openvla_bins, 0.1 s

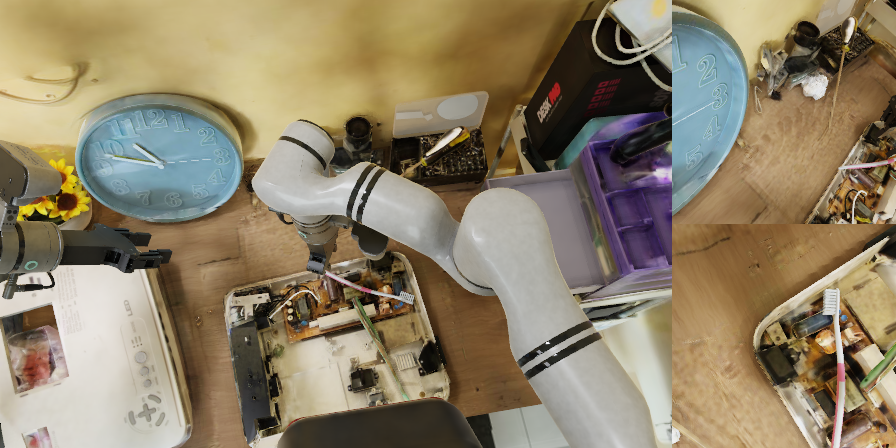R -13 49 872, 8 35 93, -30 90 -31, 27. L -247 31 745, 55 4 83, 74 44 -51, 44. Camera 962, 0 -35 -94

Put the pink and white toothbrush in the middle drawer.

126 128 129 128 128 131 102 128 128 128 128 128 128 175
